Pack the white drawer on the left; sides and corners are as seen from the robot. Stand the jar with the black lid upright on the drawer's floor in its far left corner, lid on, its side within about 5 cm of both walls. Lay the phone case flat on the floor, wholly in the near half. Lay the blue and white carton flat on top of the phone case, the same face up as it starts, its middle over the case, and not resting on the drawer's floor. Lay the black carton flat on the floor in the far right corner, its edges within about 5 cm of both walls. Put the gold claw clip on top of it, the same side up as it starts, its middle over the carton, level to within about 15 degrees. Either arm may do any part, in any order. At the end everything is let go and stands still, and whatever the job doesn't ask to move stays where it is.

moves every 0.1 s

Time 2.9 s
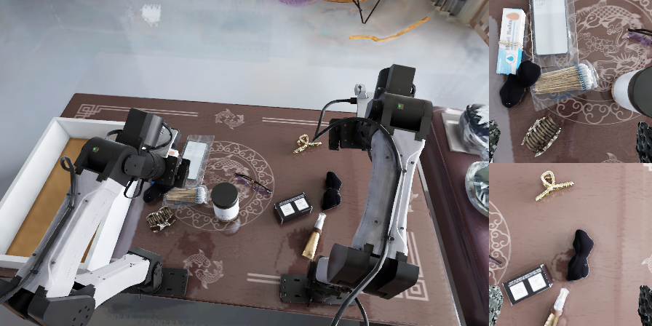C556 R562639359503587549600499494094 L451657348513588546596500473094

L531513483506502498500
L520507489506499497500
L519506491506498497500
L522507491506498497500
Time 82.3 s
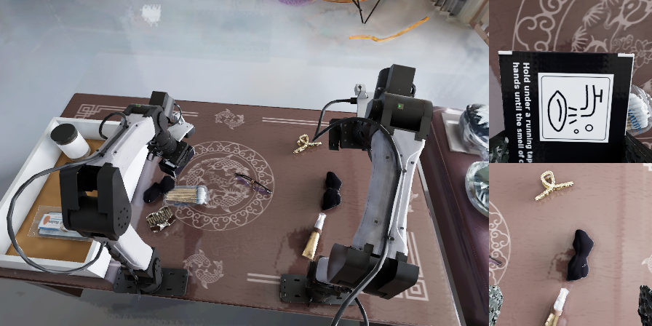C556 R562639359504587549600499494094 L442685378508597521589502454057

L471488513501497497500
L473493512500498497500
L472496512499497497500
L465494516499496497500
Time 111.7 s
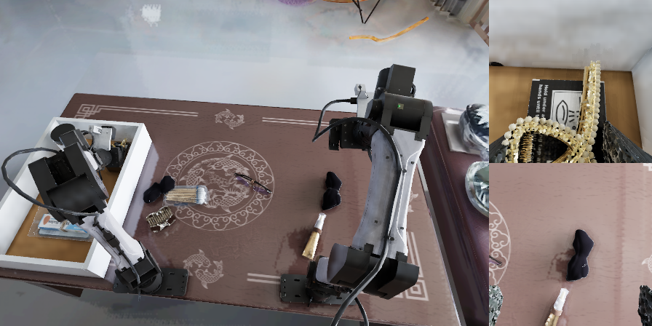C556 R562639359504587549600499494094 L386703399506566575600499493050

hold
hold
L500501499499500500525
L500501499499500500525
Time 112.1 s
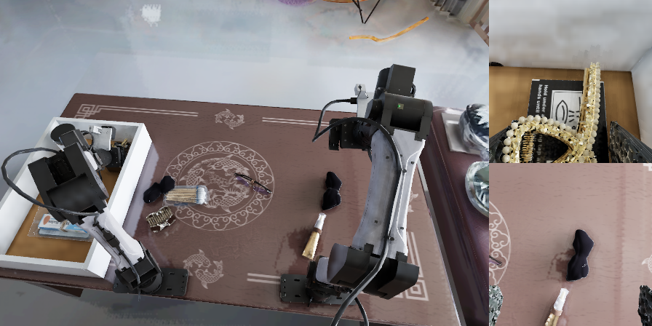C556 R562639359504587549600499494094 L386703399506565575600499492066

L500501499499500500515
hold
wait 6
L500488496
L500475494
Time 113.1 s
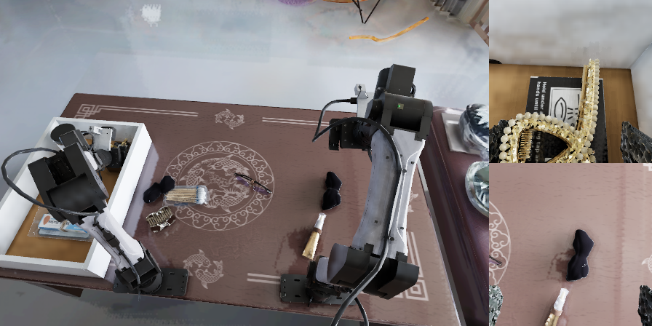C556 R562639359504587549600499494094 L387704398507567574600498492073

L496454488
L492431486503500502500
L486414483506500504500
L485414478505501503500
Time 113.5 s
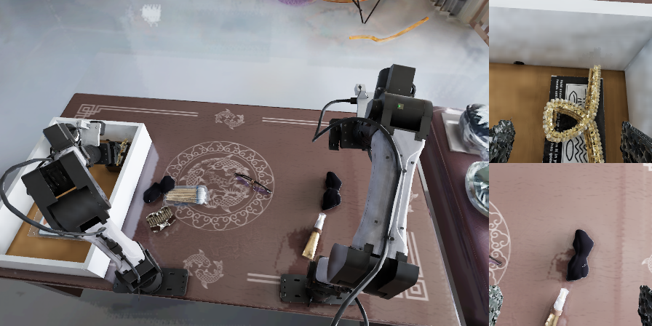C556 R562639359504587549600499494094 L383689393505567574600499495073

L488424471503502501500
L491433467
L496442469500503499500
L500446473500504499500
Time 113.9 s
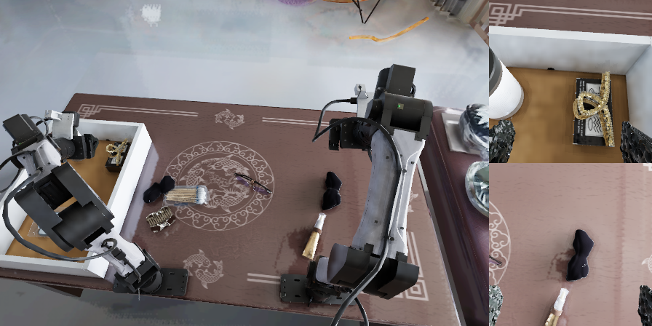C556 R562639359504587549600499494094 L375672385504566575600499496073

L507460482500504499500
L510472489501503500500
L512481493502503500500
L510481496503502501500
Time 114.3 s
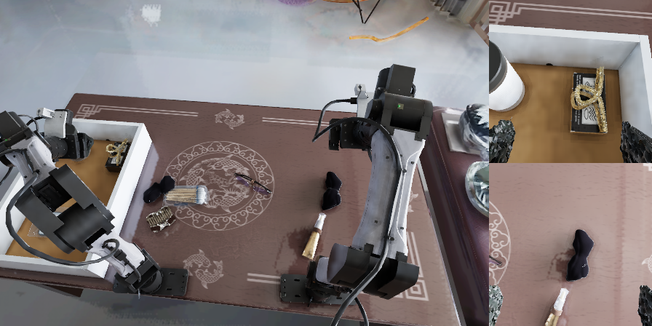C556 R562639359504587549600499494094 L376668382506568573600497494073

L508480498503502502500
L507479498504502502500
L505481499504501502500
L503485501503501502500
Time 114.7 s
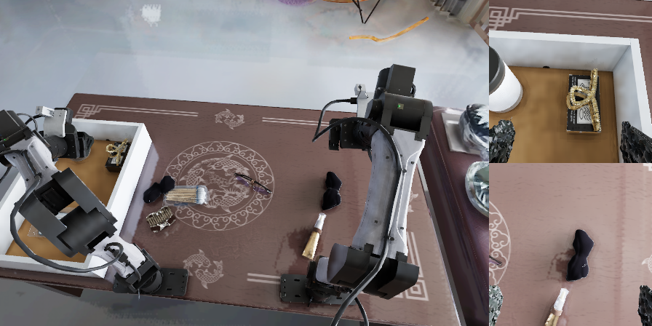C556 R562639359504587549600499494094 L377664381507567574600498493073

L501492502
L500498502
hold
L499502501
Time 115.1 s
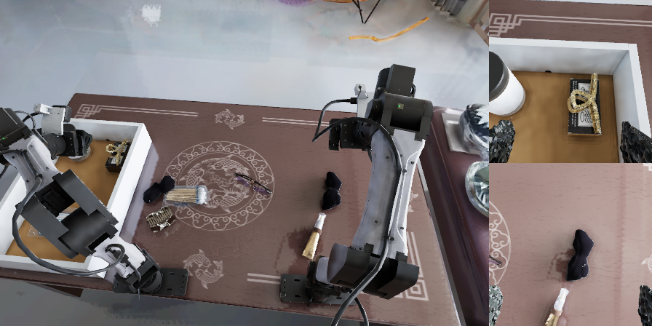C556 R562639359504587549600499494094 L377663381506566575600499493073

hold
L499502501
L499502501
L499502500
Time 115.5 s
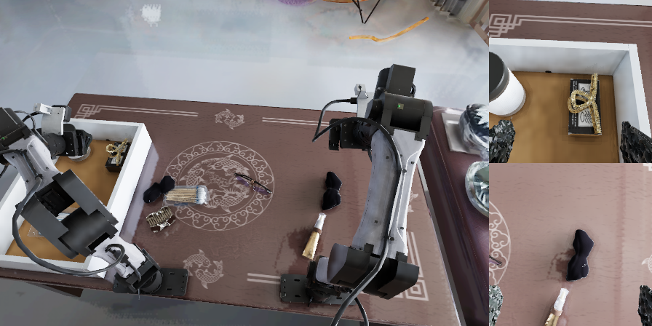C556 R562639359504587549600499494094 L377662381506566575600499493073

L499502500
L499502500
L499502501
L499502500
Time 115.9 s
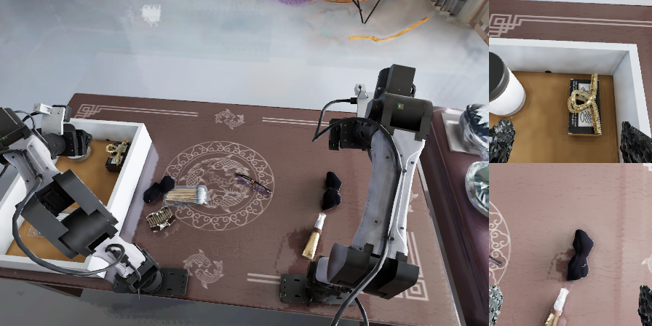C556 R562639359504587549600499494094 L377662381506566575600499493073

L499502500
L499502500
L500502500
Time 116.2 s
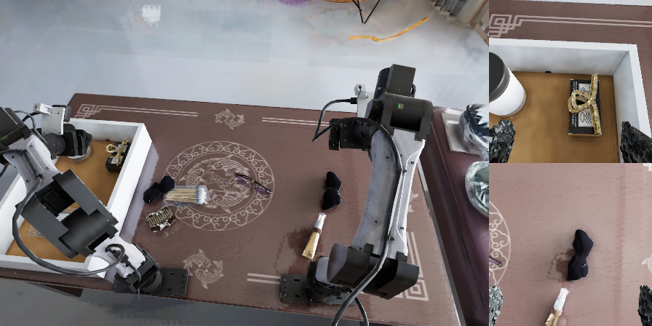C556 R562639359504587549600499494094 L377662381506566575600499493073

L500502500
L499502500
L499502500
L500502500
L500502501
L500502500
done
